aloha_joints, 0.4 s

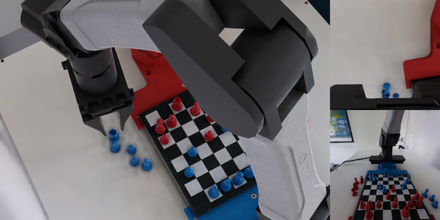R joints 22 114 72 -49 0 33, 277 136 45, -2 -1 -100, -20 -98 1, 24. Camera -13 210 785, 34 -20 -92, -50 -87 0
[0.379, 1.985, 1.255, -0.859, -0.002, 0.583, 0.33]

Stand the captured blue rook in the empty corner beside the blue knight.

[0.379, 1.998, 1.245, -0.830, -0.002, 0.586, 0.32]
